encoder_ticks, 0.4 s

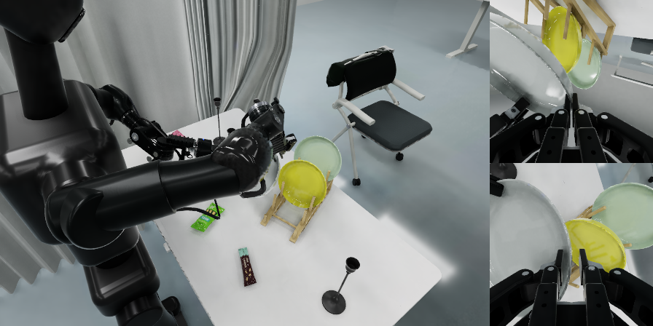R joints 96 -19 -10 67 64 -40 -22, 511 -78 277, 43 25 -87, 88 -32 34, 20. L joints -42 22 -8 -88 107 23 24, 464 40 216, 84 -50 -23, 43 86 -29, 5. Camera 41 -600 901, 41 61 -68, 83 -56 0
3137,1828,1935,2806,2773,1598,1796,20,1574,2299,1958,1043,3271,2310,2326,5

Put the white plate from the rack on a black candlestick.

3160,1808,1941,2839,2782,1578,1795,22,1573,2299,1958,1043,3270,2309,2326,0
